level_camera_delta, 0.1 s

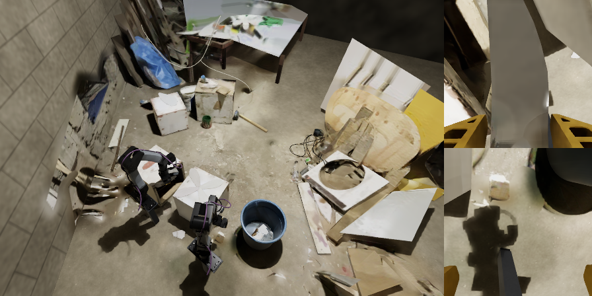R -32 1423 580, 22 97 2, 92 -20 -35, 92. L -409 1391 888, -4 100 -8, 53 -5 -85, 44. Camera 1770, 0 76 65, 100 0 0

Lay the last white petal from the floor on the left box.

R418521511505458500501 L481493589511468495495
